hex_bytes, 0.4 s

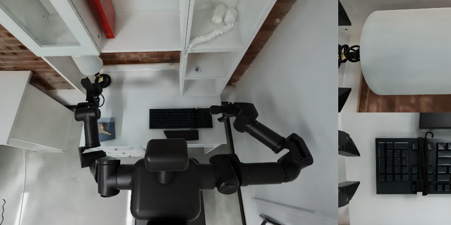R 326 1080 385, -7 99 15, -1 -15 99, 48. L -521 1018 660, -22 34 92, 97 1 23, 104. Camera 1154, -1 94 35, 100 1 0

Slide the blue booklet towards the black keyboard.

8008008008008008008927687EA65F7ED7DD82A08D
